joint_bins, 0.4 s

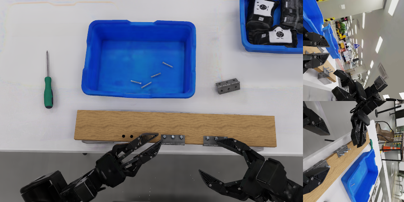R joints 4 -75 57 -125 -30 -6 -4, 243 -92 97, 44 75 -50, 86 -51 0, 80. L joints 1 34 -50 -64 -1 -67 4, 279 39 111, 54 -83 17, -78 -56 -27, 14. Camera 152 5 854, 29 6 -95, 4 -100 -5

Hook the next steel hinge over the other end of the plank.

128 128 128 128 128 128 128 195 110 142 143 121 86 126 126 35
